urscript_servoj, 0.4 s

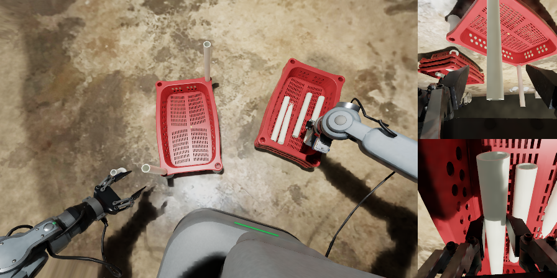R joints -8 57 -61 85 -58 14 -69, 492 -176 127, 29 -19 -94, 17 97 -15, 25. L joints 5 43 102 -114 134 33 -19, 98 428 307, 63 -35 -69, 47 88 -1, 69. Camera 156 204 903, 22 6 -97, 26 -97 0
servoj([-0.1479, 1.0030, -1.0714, 1.4751, -1.0141, 0.2500, -1.2056]) # right
rq_move(191) # right
servoj([0.0934, 0.7531, 1.7882, -1.9838, 2.3470, 0.5739, -0.3365]) # left
rq_move(82) # left

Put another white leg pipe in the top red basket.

servoj([-0.1487, 1.0176, -1.0947, 1.4447, -1.0521, 0.2548, -1.2030]) # right
rq_move(255) # right
servoj([-0.0004, 0.8305, 1.8244, -2.0143, 2.3862, 0.5381, -0.3661]) # left
rq_move(80) # left
